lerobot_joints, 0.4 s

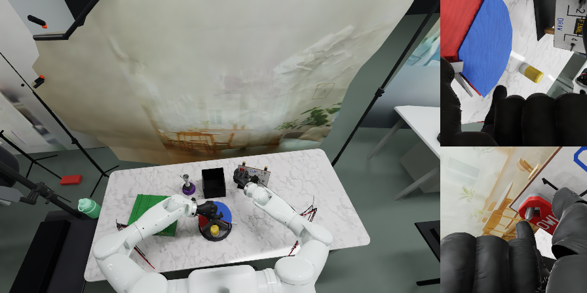R joints -51 -48 30 -85 -144 -8 -3, 623 -177 192, 83 -33 -45, -38 -92 -3, 40, tips -2 -112 203, -2 -165 202, -9 -122 125, 3 -126 100, 12 -120 79. L joints 28 -41 -4 -100 102 -28 34, 395 16 166, 25 -21 -94, -7 -98 20, 61, tips -40 103 222, -31 174 205, -22 124 120, -8 125 110, 5 126 101. Camera -46 -7 1296, 62 -4 -78, -10 -99 -3
{"right_j1.pos": -50.6, "right_j2.pos": -47.9, "right_j3.pos": 29.7, "right_j4.pos": -84.7, "right_j5.pos": -143.6, "right_j6.pos": -8.3, "right_j7.pos": -2.7, "right_grip.pos": 41, "right_thumb_x.pos": -2.2, "right_thumb_y.pos": -111.8, "right_thumb_z.pos": 202.6, "right_index_x.pos": -1.6, "right_index_y.pos": -165.0, "right_index_z.pos": 201.7, "right_middle_x.pos": -9.4, "right_middle_y.pos": -121.7, "right_middle_z.pos": 125.3, "right_ring_x.pos": 2.8, "right_ring_y.pos": -126.1, "right_ring_z.pos": 100.2, "right_little_x.pos": 11.7, "right_little_y.pos": -120.5, "right_little_z.pos": 79.1, "left_j1.pos": 28.2, "left_j2.pos": -41.5, "left_j3.pos": -4.2, "left_j4.pos": -99.5, "left_j5.pos": 101.5, "left_j6.pos": -27.8, "left_j7.pos": 34.0, "left_grip.pos": 65, "left_thumb_x.pos": -39.9, "left_thumb_y.pos": 103.1, "left_thumb_z.pos": 221.5, "left_index_x.pos": -31.4, "left_index_y.pos": 174.2, "left_index_z.pos": 205.1, "left_middle_x.pos": -22.1, "left_middle_y.pos": 124.4, "left_middle_z.pos": 120.2, "left_ring_x.pos": -8.0, "left_ring_y.pos": 125.4, "left_ring_z.pos": 110.4, "left_little_x.pos": 4.6, "left_little_y.pos": 126.0, "left_little_z.pos": 101.5}

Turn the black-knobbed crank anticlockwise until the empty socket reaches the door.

{"right_j1.pos": -50.6, "right_j2.pos": -47.9, "right_j3.pos": 29.7, "right_j4.pos": -84.7, "right_j5.pos": -143.6, "right_j6.pos": -8.3, "right_j7.pos": -2.7, "right_grip.pos": 45, "right_thumb_x.pos": -1.6, "right_thumb_y.pos": -112.3, "right_thumb_z.pos": 202.4, "right_index_x.pos": -1.2, "right_index_y.pos": -164.3, "right_index_z.pos": 201.4, "right_middle_x.pos": -9.4, "right_middle_y.pos": -121.7, "right_middle_z.pos": 125.3, "right_ring_x.pos": 2.8, "right_ring_y.pos": -126.1, "right_ring_z.pos": 100.2, "right_little_x.pos": 11.7, "right_little_y.pos": -120.5, "right_little_z.pos": 79.1, "left_j1.pos": 28.5, "left_j2.pos": -41.0, "left_j3.pos": -4.1, "left_j4.pos": -100.5, "left_j5.pos": 101.4, "left_j6.pos": -27.9, "left_j7.pos": 33.6, "left_grip.pos": 68, "left_thumb_x.pos": -39.8, "left_thumb_y.pos": 103.0, "left_thumb_z.pos": 221.5, "left_index_x.pos": -31.0, "left_index_y.pos": 173.8, "left_index_z.pos": 205.1, "left_middle_x.pos": -22.1, "left_middle_y.pos": 124.4, "left_middle_z.pos": 120.2, "left_ring_x.pos": -8.0, "left_ring_y.pos": 125.4, "left_ring_z.pos": 110.4, "left_little_x.pos": 4.6, "left_little_y.pos": 126.0, "left_little_z.pos": 101.5}
